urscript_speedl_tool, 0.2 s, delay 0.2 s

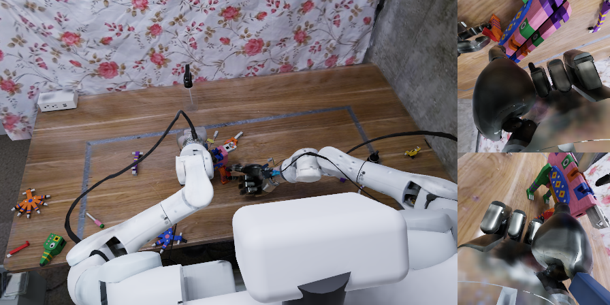R -1 999 700, -97 1 23, -1 -100 1, 36, tips -1 -148 240, 1 -194 240, 9 -149 145, 31 -152 139, 49 -153 126. L -67 918 719, 21 97 15, -54 -1 84, 61, tips -39 136 229, -38 209 227, -17 158 128, 3 162 122, 21 171 111. Camera 1060, 0 78 62, 100 0 0

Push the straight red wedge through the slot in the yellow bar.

speedl(in_tool([0.000, 0.000, 0.000, 0.00, 0.00, 0.00]), a=5) # right
rq_move(149) # right
set_thumb([0.000, 0.000, 0.000]) # right
set_index([0.000, 0.000, 0.000]) # right
set_middle([0.000, 0.000, 0.000]) # right
set_ring([0.000, 0.000, 0.000]) # right
set_little([0.000, 0.000, 0.000]) # right
speedl(in_tool([0.000, 0.002, 0.025, 0.00, 0.00, 0.00]), a=5) # left
rq_move(82) # left
set_thumb([0.000, 0.000, 0.000]) # left
set_index([0.000, 0.000, 0.000]) # left
set_middle([0.000, 0.000, 0.000]) # left
set_ring([0.000, 0.000, 0.000]) # left
set_little([0.000, 0.000, 0.000]) # left
